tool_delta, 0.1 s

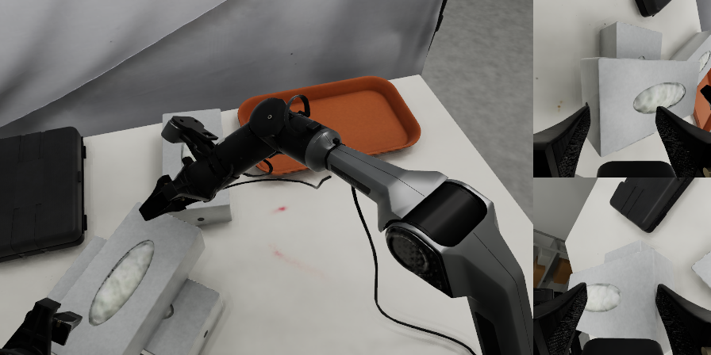R -161 566 356, -80 55 -24, 29 70 65, 71. L -267 574 148, 9 81 58, 35 -57 74, 69. Camera 733, 0 81 59, 100 0 0

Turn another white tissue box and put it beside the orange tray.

R484532519498501501501 L496483524500499498501
